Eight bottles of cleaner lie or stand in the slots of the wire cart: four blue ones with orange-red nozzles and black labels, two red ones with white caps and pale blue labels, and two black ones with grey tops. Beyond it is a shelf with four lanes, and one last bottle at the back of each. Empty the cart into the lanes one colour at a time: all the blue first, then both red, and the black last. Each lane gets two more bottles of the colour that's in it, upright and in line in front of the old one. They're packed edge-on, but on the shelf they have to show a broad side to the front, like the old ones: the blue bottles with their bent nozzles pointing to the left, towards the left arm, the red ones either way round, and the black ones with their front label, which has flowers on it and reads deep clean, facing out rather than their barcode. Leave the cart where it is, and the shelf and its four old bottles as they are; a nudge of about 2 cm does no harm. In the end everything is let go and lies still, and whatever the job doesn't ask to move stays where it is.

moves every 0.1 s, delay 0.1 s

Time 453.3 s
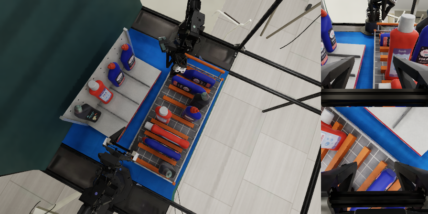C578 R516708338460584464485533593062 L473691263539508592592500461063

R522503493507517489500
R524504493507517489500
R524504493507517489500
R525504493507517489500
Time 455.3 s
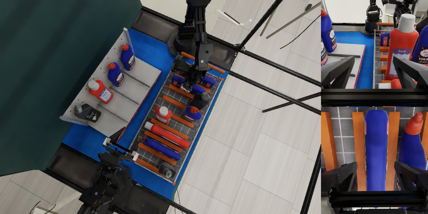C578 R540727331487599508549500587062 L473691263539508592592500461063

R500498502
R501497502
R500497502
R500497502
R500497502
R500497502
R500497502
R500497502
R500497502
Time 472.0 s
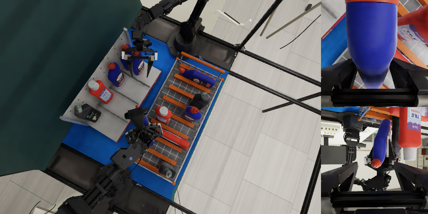C578 R481684321498550413600498497060 L486705268492593537596498526044

R502484459502495501500 L496473519516509504490
R504485460502495501500 L497473518516509504490
R504486462502496501500 L497478516514507503490
R504489466501497501500 L497484512511506503490
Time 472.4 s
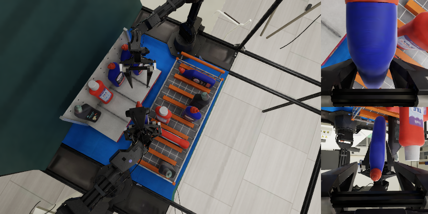C578 R481683308504554416600496502060 L485700273490587549599502517044

R504489471 L497487510509505502490
R504489475499498502500 L497487508508504502490
R503487481 L498486507508504501490
R503489485 L498488506507503500490
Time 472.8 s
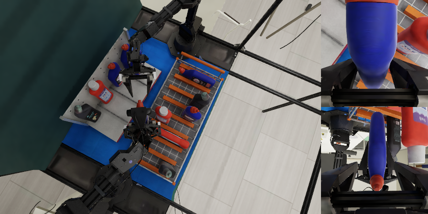C578 R481685300506557418600496505060 L484700275489584554599505512044

R504489487 L499490505506502500490
R504489487 L499490504505501499490
R504489488 L499491504505501499490
R505488488 L499490505505501499490
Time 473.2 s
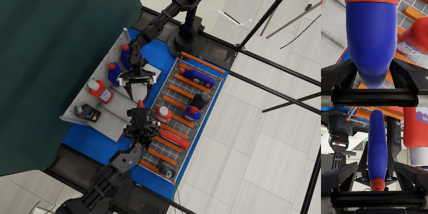C578 R482686296507557418600496505060 L484701276490583555599506510044

R504489488 L499490504505501499490
R504487490 L499490505505501499490
R504486493 L499489504505500499490
R503484495 L500488504505500499490
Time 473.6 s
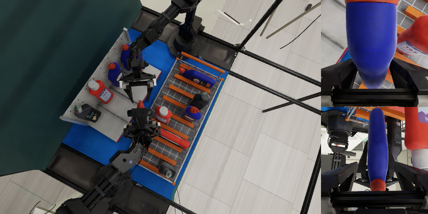C578 R482688294507557418600496505060 L484702276490583555599506510044

R503484496 L499487504505500499490
R504484495 L500488504504501499490
R504484495 L499489504504501499490
R503484496 L499488504504500499490
R504484496 L500488504504500499490
R504484496 L499488504504500498490
R503485496 L499488504504500499490
R504484496 L500487504505500498490
R504483495497500502500 L500487505505500498490
R503483496497500502500 L499487505505501499490
R504484496 L499487504505501499490
R507487490495500501500 L499488504504500499490
R509491483492500500500 L499488504504500499490
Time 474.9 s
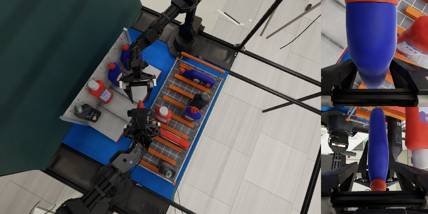C578 R482687294506557418600497505060 L484702276490583556599506510044

R510496477493500500500 L499487505505500499490
R509501477496500499500 L500487505505500498490
R509501479497499500500 L499488504504501499490
R507495486497499501500 L500487504504501498490
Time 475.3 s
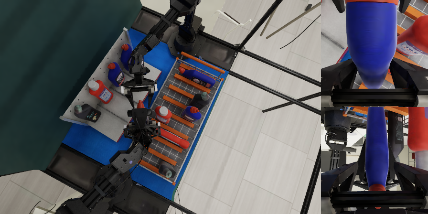C578 R483689288506553415600496505060 L484702276489582556599506510044

R505490487497500501500 L499487504505500499490
R504490487497500501500 L499487505505500499490
R505488486496500501500 L499487505505500499490
R505487487496500501500 L499488504504500499490
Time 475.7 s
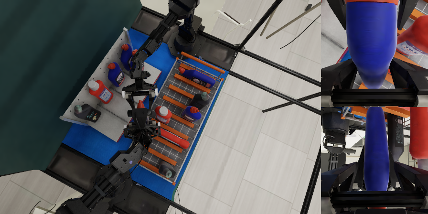C578 R483693285507553416600495505060 L484702276489582556599506510044

R505487488496500501500 L500487504504500498490
R505485487496499502500 L499488504504500498490
R505485488496499502500 L499488504504500499490
R505484490496499502500 L500487505505501499490
